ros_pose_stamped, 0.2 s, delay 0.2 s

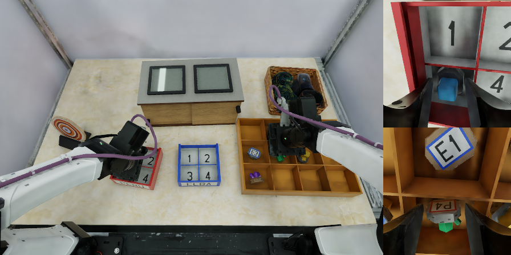R 296 -282 31, 40 2 -91, 5 -100 0, 52. L 228 220 28, 38 14 -91, -17 -96 -21, 42. Camera -5 -5 709, 50 2 -87, 0 -100 -2
right_pose: {position: {x: 0.2961, y: -0.2824, z: 0.0309}, orientation: {x: -0.978, y: -0.022, z: -0.207, w: 0.007}}
right_gripper: {position: 0.0520}
left_pose: {position: {x: 0.2277, y: 0.2201, z: 0.0276}, orientation: {x: -0.973, y: 0.104, z: -0.187, w: 0.090}}
left_gripper: {position: 0.0422}

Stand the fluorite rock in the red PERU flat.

right_pose: {position: {x: 0.2943, y: -0.2826, z: 0.0266}, orientation: {x: -0.980, y: -0.023, z: -0.200, w: 0.005}}
right_gripper: {position: 0.0525}
left_pose: {position: {x: 0.2270, y: 0.2186, z: 0.0275}, orientation: {x: -0.974, y: 0.104, z: -0.182, w: 0.086}}
left_gripper: {position: 0.0402}
